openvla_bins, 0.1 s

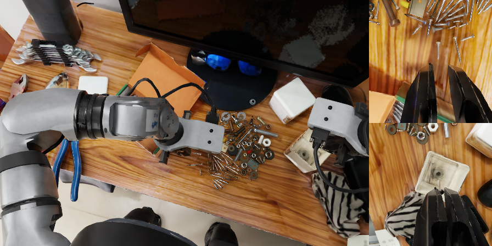R 251 39 572, -23 21 95, 42 -86 29, 5. L 8 50 642, 33 33 88, -19 94 -29, 14. Camera 669, 0 -28 -96

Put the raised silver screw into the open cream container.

128 130 137 128 128 128 0 131 130 133 128 128 127 49
